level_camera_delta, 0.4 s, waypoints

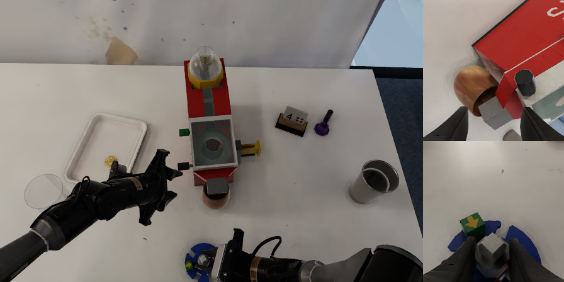R -6 800 139, -80 55 24, 28 0 96, 26. L -80 689 288, 49 75 44, 26 -61 75, 45. Camera 854, 1 86 50, 100 -1 0

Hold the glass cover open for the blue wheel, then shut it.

R500500500500500500490 L492485530471468474501
